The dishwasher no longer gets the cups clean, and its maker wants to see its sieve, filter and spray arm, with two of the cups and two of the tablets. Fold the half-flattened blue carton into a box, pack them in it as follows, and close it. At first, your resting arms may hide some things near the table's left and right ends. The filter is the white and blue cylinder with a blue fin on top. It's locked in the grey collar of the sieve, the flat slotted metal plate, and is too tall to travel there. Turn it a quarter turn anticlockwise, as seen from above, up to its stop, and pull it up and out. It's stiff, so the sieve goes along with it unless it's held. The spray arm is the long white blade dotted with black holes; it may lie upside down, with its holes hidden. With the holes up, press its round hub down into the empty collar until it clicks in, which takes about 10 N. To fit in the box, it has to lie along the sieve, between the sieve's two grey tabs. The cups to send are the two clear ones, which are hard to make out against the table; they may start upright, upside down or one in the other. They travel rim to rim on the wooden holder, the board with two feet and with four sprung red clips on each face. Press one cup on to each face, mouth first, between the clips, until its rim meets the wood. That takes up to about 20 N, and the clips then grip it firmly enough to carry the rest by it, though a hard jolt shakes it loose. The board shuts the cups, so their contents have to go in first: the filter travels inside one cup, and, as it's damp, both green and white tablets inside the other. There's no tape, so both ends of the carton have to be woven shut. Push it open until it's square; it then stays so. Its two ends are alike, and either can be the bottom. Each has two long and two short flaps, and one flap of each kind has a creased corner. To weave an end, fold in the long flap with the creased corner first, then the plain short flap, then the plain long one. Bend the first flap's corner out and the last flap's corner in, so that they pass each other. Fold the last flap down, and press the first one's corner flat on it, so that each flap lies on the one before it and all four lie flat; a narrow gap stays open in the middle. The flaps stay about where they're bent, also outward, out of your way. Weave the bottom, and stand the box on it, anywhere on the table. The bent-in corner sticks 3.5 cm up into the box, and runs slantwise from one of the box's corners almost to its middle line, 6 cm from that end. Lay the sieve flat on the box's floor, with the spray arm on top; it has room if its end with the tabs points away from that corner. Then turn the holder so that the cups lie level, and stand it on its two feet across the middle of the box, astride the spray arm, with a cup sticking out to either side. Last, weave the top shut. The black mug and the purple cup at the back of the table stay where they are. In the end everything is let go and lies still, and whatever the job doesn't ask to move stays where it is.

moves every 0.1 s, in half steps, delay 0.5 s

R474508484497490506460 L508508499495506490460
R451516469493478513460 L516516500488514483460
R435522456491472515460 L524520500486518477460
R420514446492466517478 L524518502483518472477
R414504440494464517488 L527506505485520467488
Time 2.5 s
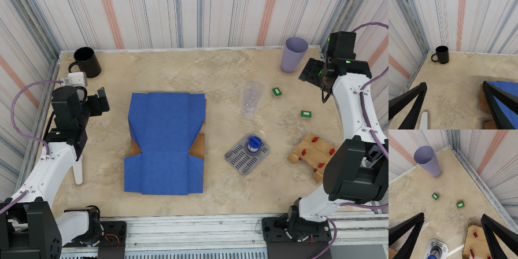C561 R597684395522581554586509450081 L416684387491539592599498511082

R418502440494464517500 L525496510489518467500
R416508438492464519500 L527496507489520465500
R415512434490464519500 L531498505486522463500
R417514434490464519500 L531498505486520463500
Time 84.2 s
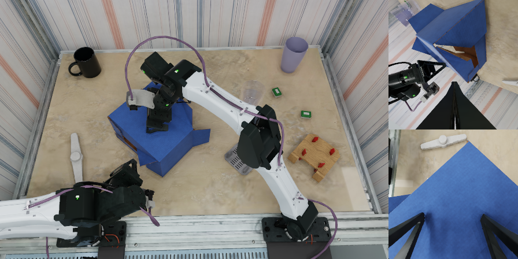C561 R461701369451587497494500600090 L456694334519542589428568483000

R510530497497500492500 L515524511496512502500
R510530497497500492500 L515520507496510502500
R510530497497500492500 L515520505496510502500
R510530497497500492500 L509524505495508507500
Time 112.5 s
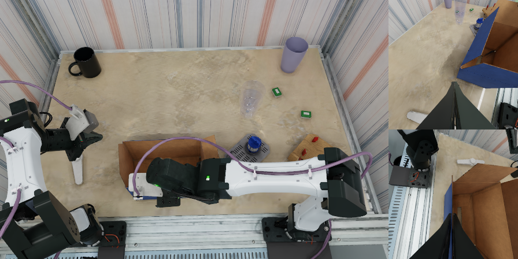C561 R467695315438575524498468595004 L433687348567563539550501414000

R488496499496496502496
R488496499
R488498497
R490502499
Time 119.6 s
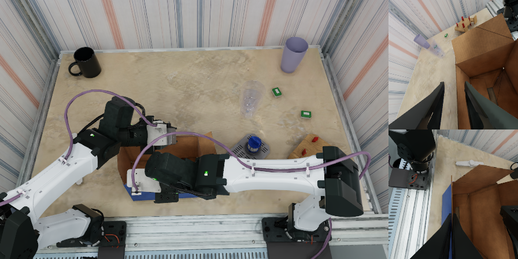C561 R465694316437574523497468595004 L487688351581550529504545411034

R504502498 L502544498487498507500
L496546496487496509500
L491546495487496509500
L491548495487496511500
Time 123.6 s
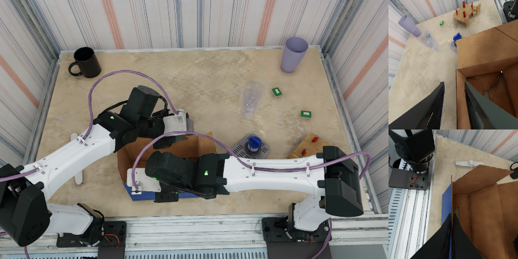C561 R465694316437574522497469595004 L493692354571566525506529405034

L495510494494500505500
L495510494494500505500
L495510494
L496508496
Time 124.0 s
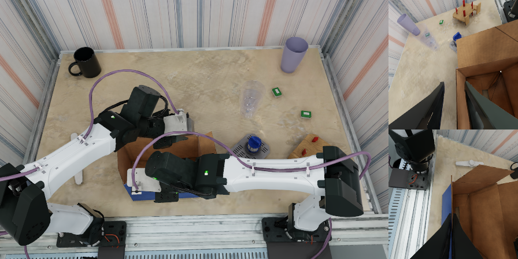C561 R465694316437574522497469595004 L493692354570567524506528404034

L498506496
L498506498
L498506498
L498504498
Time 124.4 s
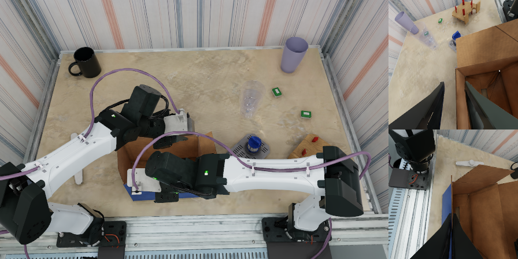C561 R465694316437574522497469595004 L493692354569568523506527404034

L498504498
L498504498
L498504500
L498504500
L498504500
L498504500
L498504500
L498504500500500500467
L498504500500500500467
L498502502500500500487
R498500496 L498510496
R498500496 L500508496
R498500496 L500508496
R498500496 L500508496
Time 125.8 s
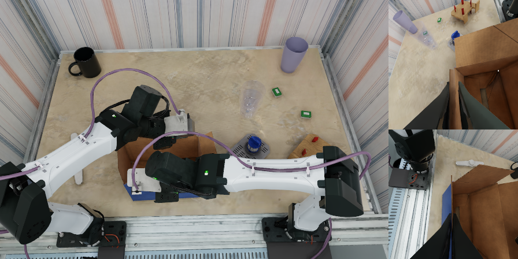C561 R466694317437574523497468595003 L493692354569568524507526404003

R498500496 L500508496
R498500496 L500508496
R498500496 L500508496
R498500496 L499510494496504500498
R496500496 L501510490492504499498
R496500496500500500497 L501510488484506500498
R495500494502502502497 L503510486478506498498
R495500492 L502510484468506497498
R495500490506502501497 L504510481464506498498
R495500490506502501497 L506508479459506496498
R493500489508502501497 L506508479459506496498
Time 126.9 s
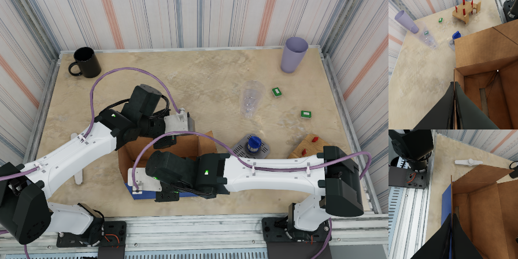C561 R466694317437574523497468595003 L493692354569569523506526404003

R493498489508502503497 L506508481459504496498
R493498489508502503497 L506508481459504496498
R491496489509502505497 L506508481459504496498
R491494489509500505497 L506508483459502496498
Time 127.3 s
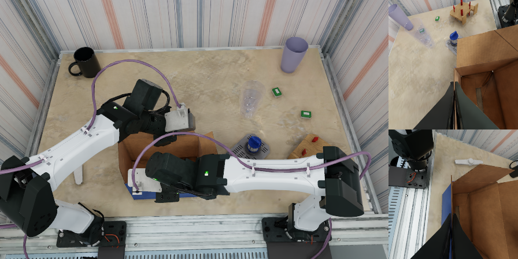C561 R466694316438575524498467594003 L493692354569571514506514401003

R489494489509500505497 L508508483457502496498
R489496489507500505497 L508508483457502494498
R489496487507500505497 L508508481457502494498
R489496487507502505498 L508508483457500494498
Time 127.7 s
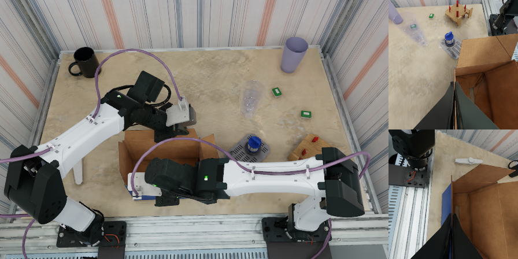C561 R466695315439574527498465593003 L494692354569572502505499400003

R489496487507502505498 L508508481457500494498
R487496487507502505498 L508508483455500494498
R487496489507502507498 L510508483455500494498
R487498491507502507498 L510508483455500494498
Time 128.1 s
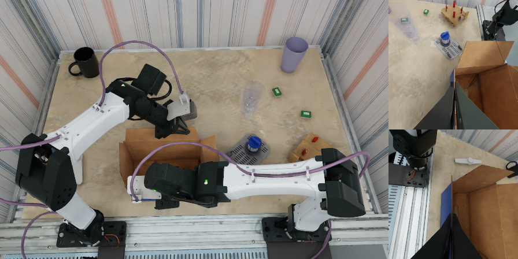C561 R466695314439574529498462592003 L494692354570571490504482402003

R487498493507502507498 L511508487461500496498
R485498493507502507498 L509508489467500495498
R485498495505504508498 L509508493476500496498
R485500495503504508498 L508510499483500496498
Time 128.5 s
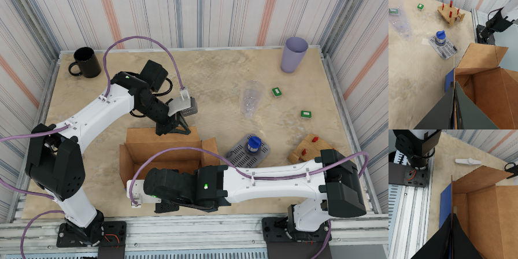C561 R466695312439573531498460591003 L495692354570568480504468405003

R486500499503504508498 L508510499488502497498
R486498501501504508498 L508508499492502497498
R486498501501504508498 L506508499494502497498
R486500501501504508498 L506508499
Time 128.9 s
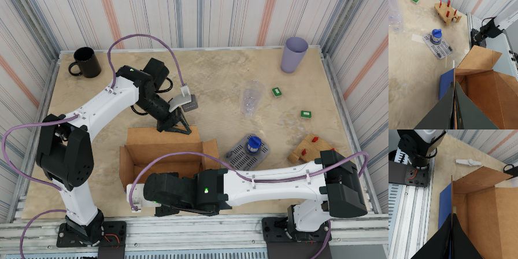C561 R466695310439572532497457590003 L496693354571565472505455411003

R486498501501504508498 L506508499
R486498501501504506498 L506508499
R486498501499504506498 L506508499
R486498501499504506498 L506508499
